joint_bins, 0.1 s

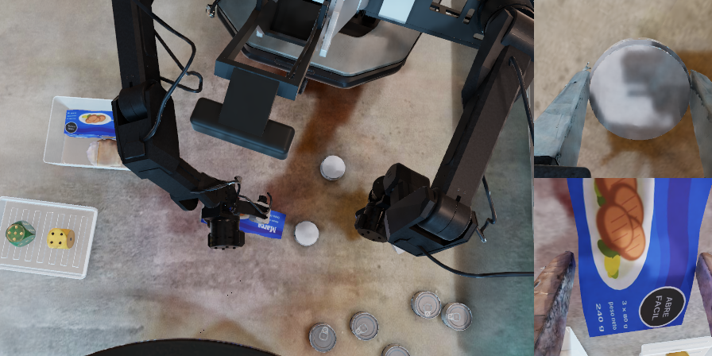R joints 35 141 -117 14 -35 -80, 376 -71 83, 14 -9 -99, 98 18 12, 70. L joints -12 129 -46 -56 25 -48, 281 296 76, 22 24 -95, 71 -70 -2, 62. Camera 434 66 1144, -16 -5 -99, -32 95 0

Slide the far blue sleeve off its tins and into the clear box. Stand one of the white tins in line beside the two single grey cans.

130 127 130 131 122 132 78 132 126 121 137 124 130 55
